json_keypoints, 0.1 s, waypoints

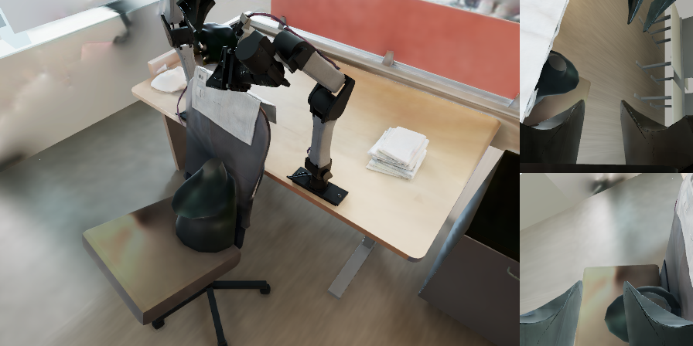R -246 -87 481, -4 97 -24, 87 -8 -48, 39. L -92 134 521, -30 -90 -31, -58 -9 81, 35. Camera -783 -674 965, 53 44 -73, 63 -78 -1
{"right": {"points": [-240.9, -203.0, 509.3, -271.9, -84.3, 495.0, -220.3, -88.8, 466.8]}, "left": {"points": [-56.7, 242.3, 557.9, -108.0, 131.4, 543.1, -76.3, 136.2, 498.7]}}

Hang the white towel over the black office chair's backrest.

{"right": {"points": [-246.9, -199.6, 512.7, -278.8, -80.9, 498.4, -227.1, -85.7, 468.6]}, "left": {"points": [-56.1, 242.2, 557.7, -108.2, 131.5, 543.3, -76.2, 136.1, 498.5]}}
